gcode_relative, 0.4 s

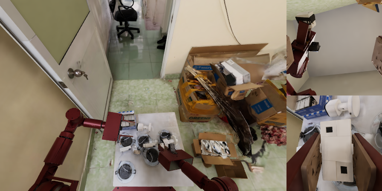R 405 -97 199, 59 45 -67, 15 -88 -46, 21. L 490 67 247, -8 -97 -22, 97 -13 22, 65. Base. Camera 275 1 874, 57 0 -82, 0 -100 -1

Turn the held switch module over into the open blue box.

T1 G91 G1 X54.7 Y71.9 Z36.8 A14.7 B-1.0 C-5.9 S7.2
T2 G91 G1 X0.2 Y0.1 Z0.5 A0.0 B0.0 C0.0 S63.9
